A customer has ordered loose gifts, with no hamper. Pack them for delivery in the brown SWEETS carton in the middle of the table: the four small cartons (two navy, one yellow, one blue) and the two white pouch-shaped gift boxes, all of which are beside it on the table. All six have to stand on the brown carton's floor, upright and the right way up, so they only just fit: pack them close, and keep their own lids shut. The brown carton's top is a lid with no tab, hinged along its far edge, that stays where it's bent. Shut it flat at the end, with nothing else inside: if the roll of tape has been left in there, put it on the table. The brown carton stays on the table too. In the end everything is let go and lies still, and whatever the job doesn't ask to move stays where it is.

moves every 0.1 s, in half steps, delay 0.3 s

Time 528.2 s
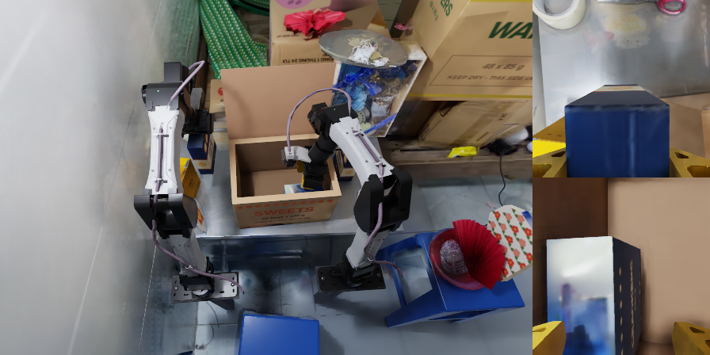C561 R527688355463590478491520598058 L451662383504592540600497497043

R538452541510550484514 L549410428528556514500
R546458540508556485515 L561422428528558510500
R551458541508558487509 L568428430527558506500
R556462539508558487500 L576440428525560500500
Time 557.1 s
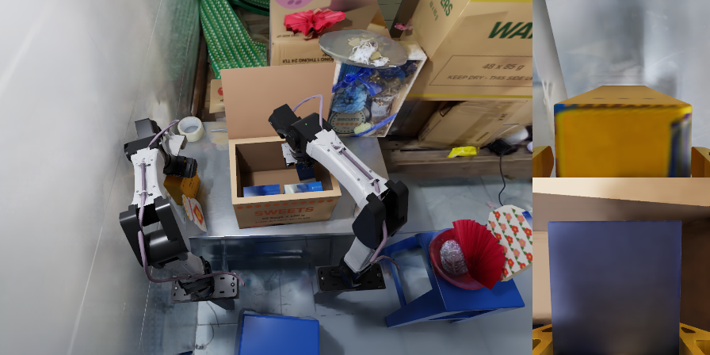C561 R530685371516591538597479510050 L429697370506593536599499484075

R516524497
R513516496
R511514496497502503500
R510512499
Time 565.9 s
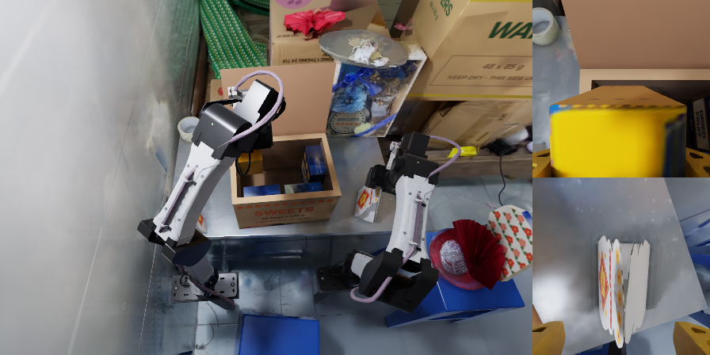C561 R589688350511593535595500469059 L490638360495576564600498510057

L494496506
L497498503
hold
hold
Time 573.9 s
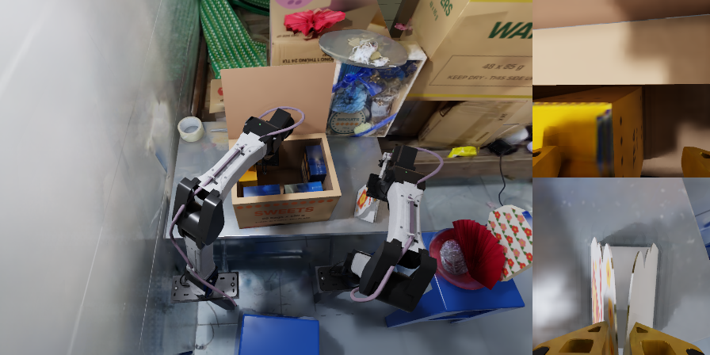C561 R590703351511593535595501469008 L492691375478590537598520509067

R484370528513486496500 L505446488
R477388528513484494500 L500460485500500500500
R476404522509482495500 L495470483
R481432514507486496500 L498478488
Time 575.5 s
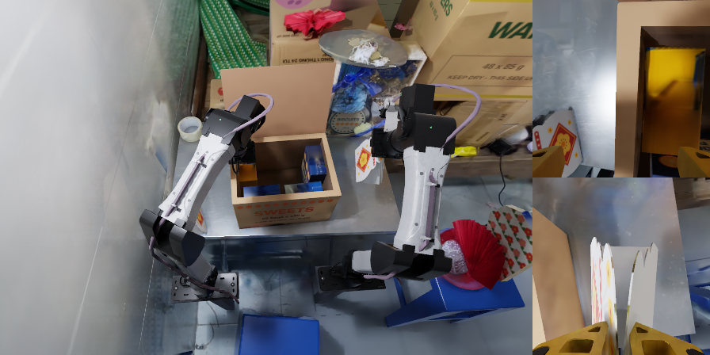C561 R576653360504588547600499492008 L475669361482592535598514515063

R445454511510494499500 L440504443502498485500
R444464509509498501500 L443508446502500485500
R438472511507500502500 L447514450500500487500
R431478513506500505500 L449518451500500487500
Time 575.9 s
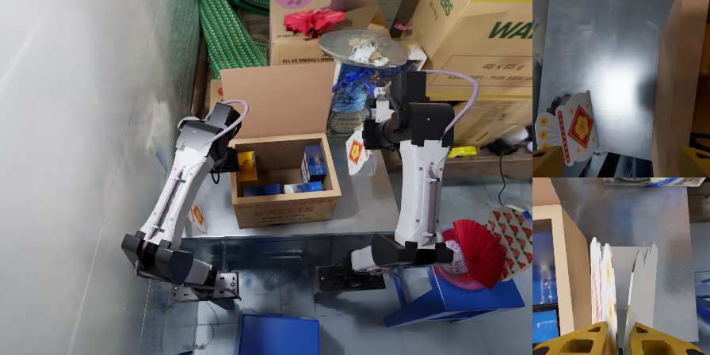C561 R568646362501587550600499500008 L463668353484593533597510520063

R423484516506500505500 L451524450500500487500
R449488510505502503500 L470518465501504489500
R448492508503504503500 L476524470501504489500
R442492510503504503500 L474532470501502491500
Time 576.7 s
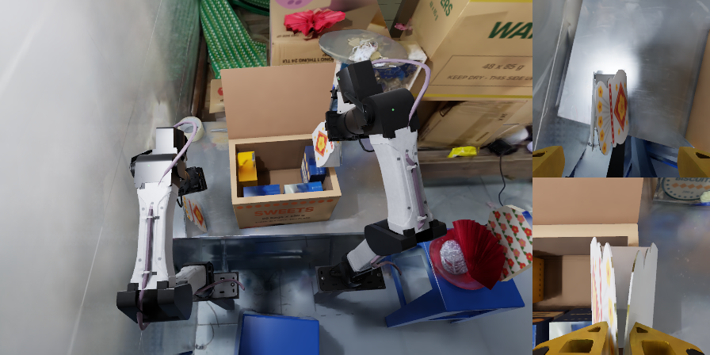C561 R542643366492585551599503509008 L442674339487594532595503532063

R454500506503502503500 L495542485500504494500
R460502506 L498536486
R473496506 L501526491501504496500
R475494508505504503500 L508524498
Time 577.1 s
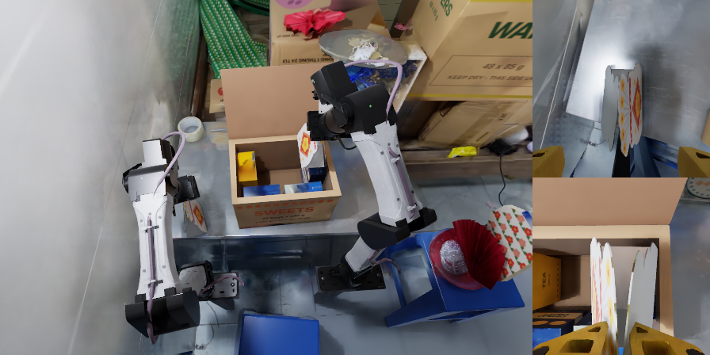C561 R534645367491586550599505510008 L438678336487594532594502533063

R478492509505504503500 L509526501505504496500
R478492509505502503500 L509526501505502496500
R482492508507502502500 L510524499
R482492508507502502500 L509524501
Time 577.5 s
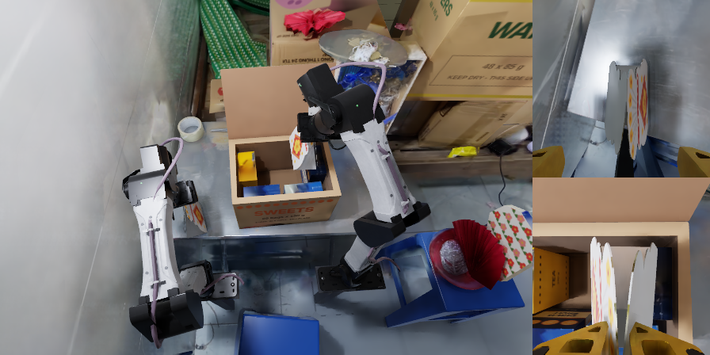C561 R529647367490587548599506509007 L437682335487594532595502532063

R482492508507502502500 L509524501
R481496506 L508524500
R487494506 L508518500
R494492506 L510512499505502496500
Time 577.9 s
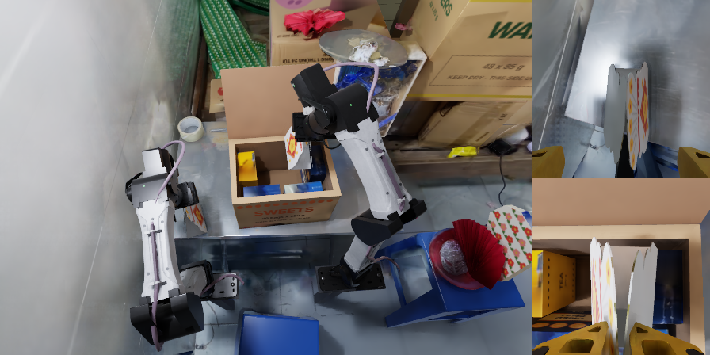C561 R526647368489587548599507510007 L436685336487594533595502532063

R497490505 L510508499505502496500
R497490505 L510508497
R497490505 L510510499
R497490505 L510510499
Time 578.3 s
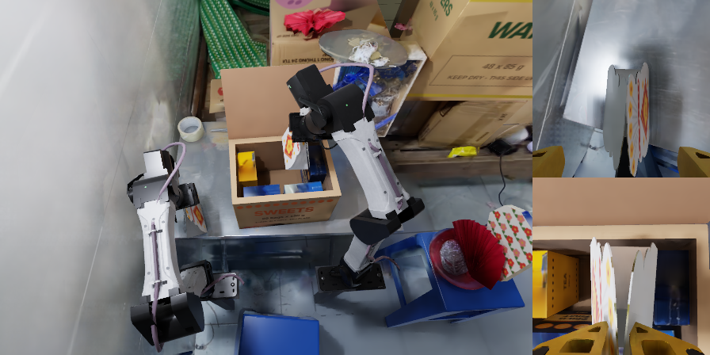C561 R525648368489587548599507509007 L436686336487593534595502532062

R497490505 L508506500
R499492504 L506502500
R499496503 L504502501
hold
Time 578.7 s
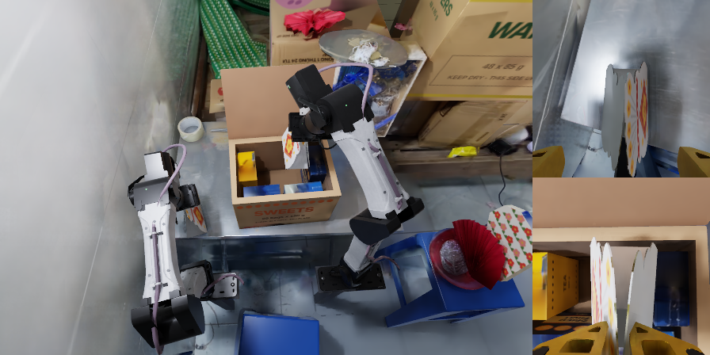C561 R524647368490586550599507509007 L437687335488593534595501532062

hold
hold
hold
R496512501495498497500 L499524503497500499500
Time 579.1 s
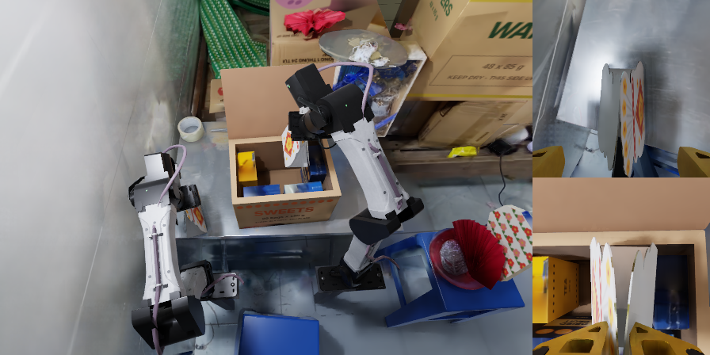C561 R524647368490586551599507509007 L438687335489593535595500532062

R491526505490498495500 L499546503496500499500
R489540505484496490500 L500564500493500498495
R490550501482496489500 L499568498496500499495
R493550498482496491500 L499558503498500501494
R494552495485498492500 L499548503501500502494
R494558495485498492500 L499526503503498501494
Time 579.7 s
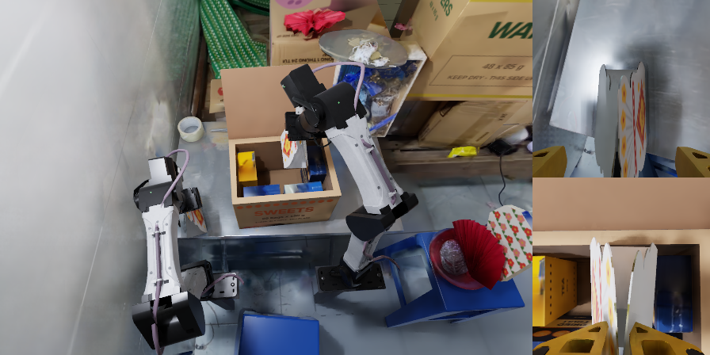C561 R522651370492588546600504509007 L437696337489593534595500532058

R494560495487498493500 L499512498500498500494
R496556495491498497500 L497500499500498500494
R500552492493498498500 L498498501500498500494
R505550484493498498500 L498498501500498500494
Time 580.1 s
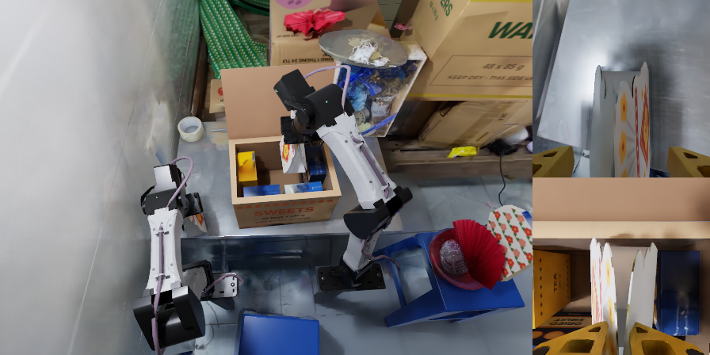C561 R521657371495590542600501509007 L437702337489593535595500532050

R511548476494498500500 L498498501500498500494
R511556476 L498498501500498500494
R510566480 L498498501500498500494
R510576480 L500498500500500500494
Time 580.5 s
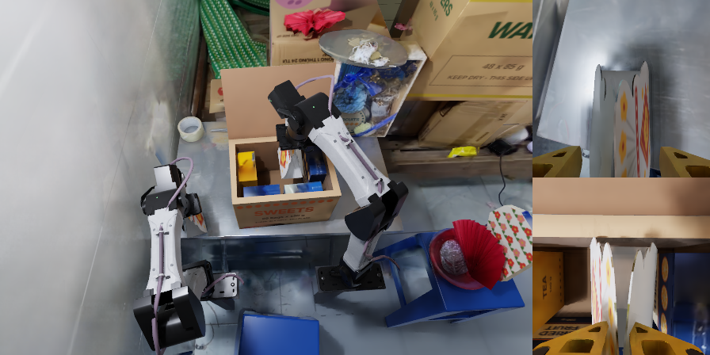C561 R520669373497592539600499510007 L437702337489593535595500532040

R513580481 L498498501500500500494
R515578481
R517570482
R519548481496500501500
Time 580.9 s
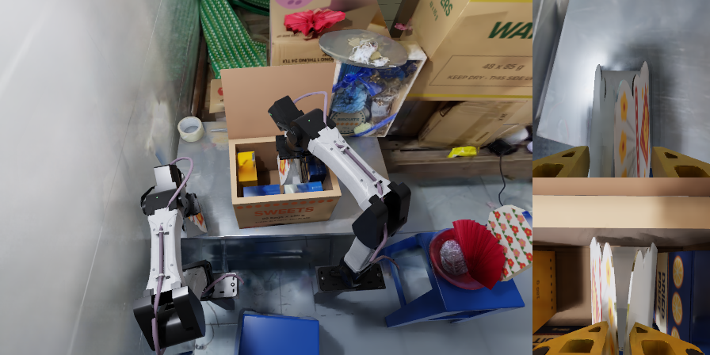C561 R520680373497592539600499509007 L437702337489593535595499532032

R520538483
R519530486
R519530488
R521528487
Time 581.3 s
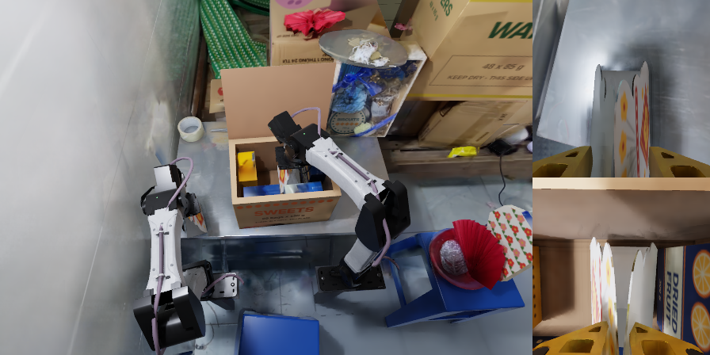C561 R520693372497592538600499510007 L437702337489593535595499532030

R519522488
R518518490
R516514491499500503500
R515516493
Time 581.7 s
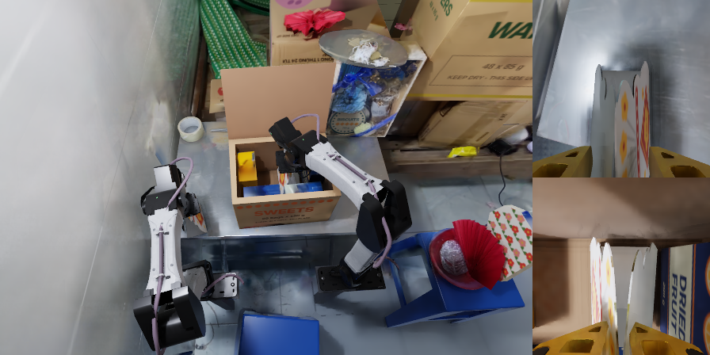C561 R520697372497592539600499509007 L437702337489593535595499532030

R514518491499500503500
R514516491
R517514488
R517508488
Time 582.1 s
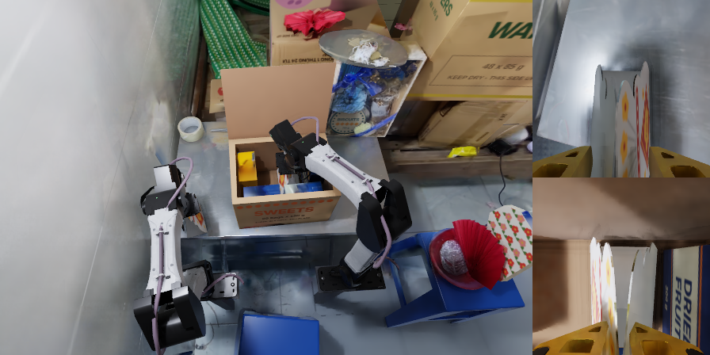C561 R520699373497592540600500509007 L437702337489593535595499532030

R517506488
R515504489
R515504489
R513504489
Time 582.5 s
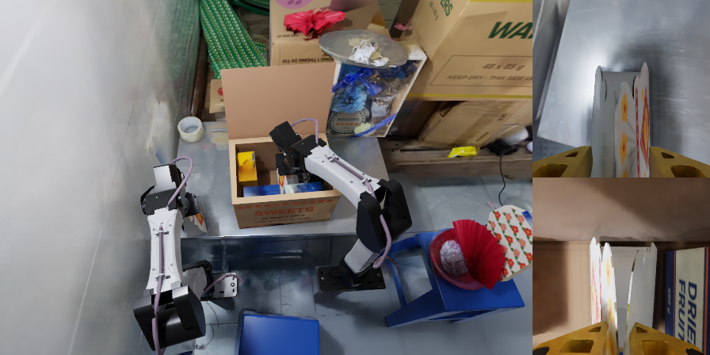C561 R520701373496592540600500509007 L437702337489593535595499532030

R508504491
R505502494
R501502497
hold
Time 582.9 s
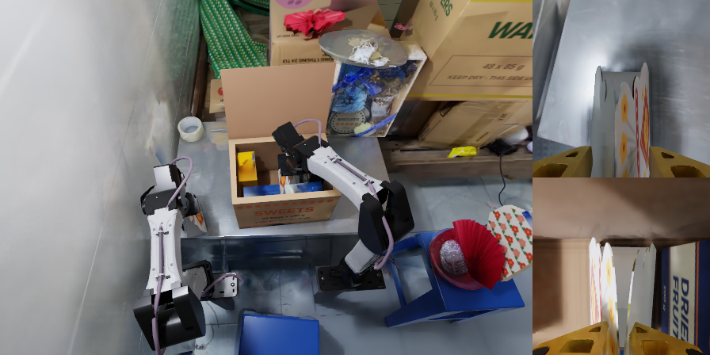C561 R522701373496592540600501508007 L437702337489593535595499532030

hold
hold
hold
R501502497500500500517 L502500499500500500495
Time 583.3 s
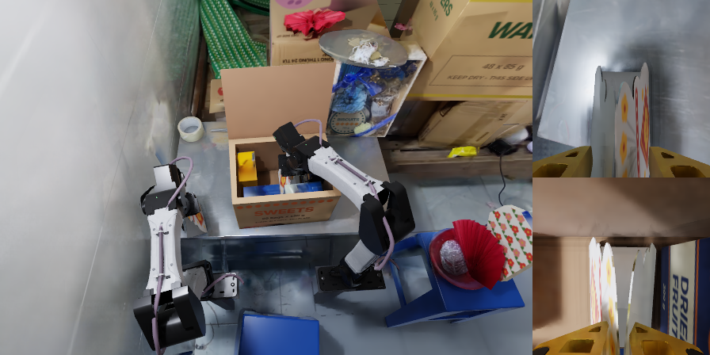C561 R522701372495592539600501509007 L437702337489593535595499532030

R501502497500500500517 L502500499500500500495
R500500500500500500510 L500500500500500500494
R499494503 L500500500500500500494
R499494503 L500500500500500500494
R499494503 L500500500500500500494
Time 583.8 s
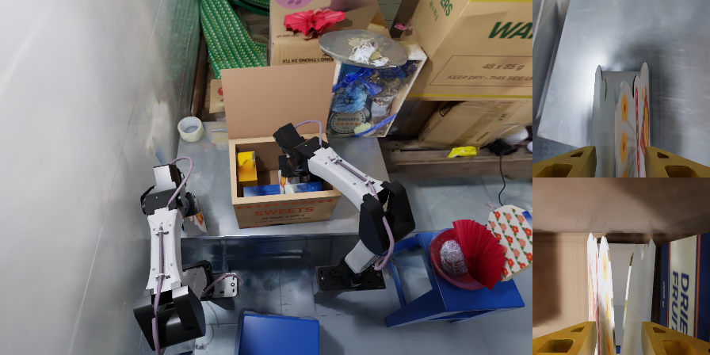C561 R522702372496592538600501509024 L437702337489593535595499532024

R499494503 L500500500500500500494
R499494503 L500500500500500500494
R499494503 L500500500500500500495
R499494503 L500500500500500500495
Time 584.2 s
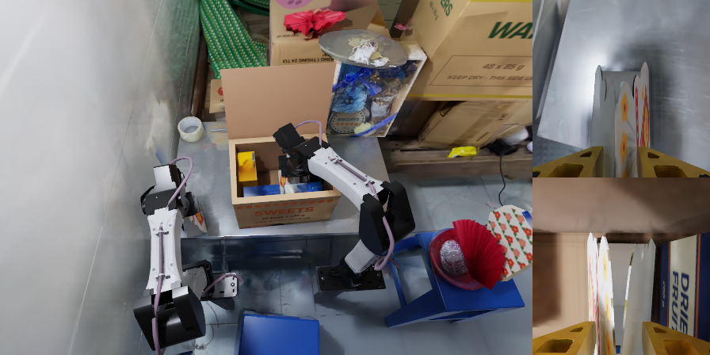C561 R522702372496592538600501509024 L437702337489593535595499532016

R499496503 L500500500500500500495
R499496503 L500500500500500500495
R499496503 L500500500500500500495
R499496503 L500500500500500500495
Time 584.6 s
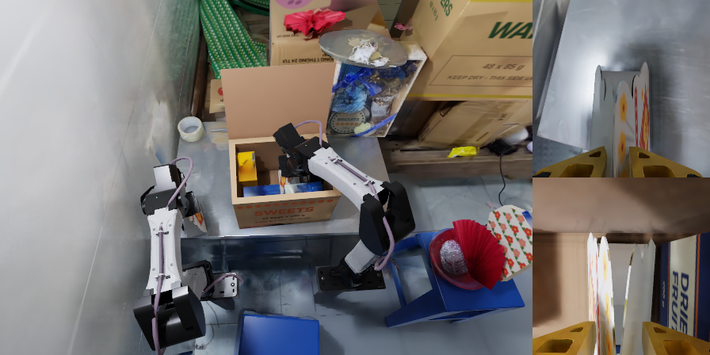C561 R522702372496592538600501509024 L437702337489593535595499532007

R499496503 L500500500500500500495
R499496503 L500500500500500500507
R499496503
R498470507504500501500
R495444510505500503500
